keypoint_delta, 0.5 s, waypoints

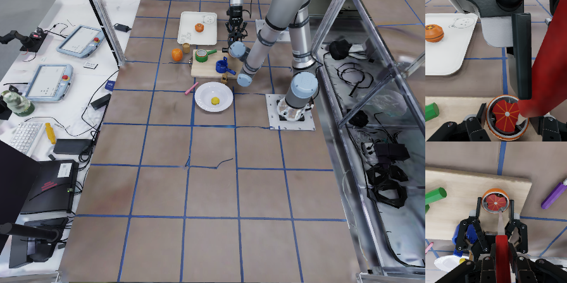R 169 852 1190, 6 82 -56, 99 0 11, 18. L 159 951 1201, 0 64 77, 100 0 0, 58. Camera 1000, 3 88 48, 100 -3 0

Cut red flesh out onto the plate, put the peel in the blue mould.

R499506500518499501482499497 L500500500460500500540500500
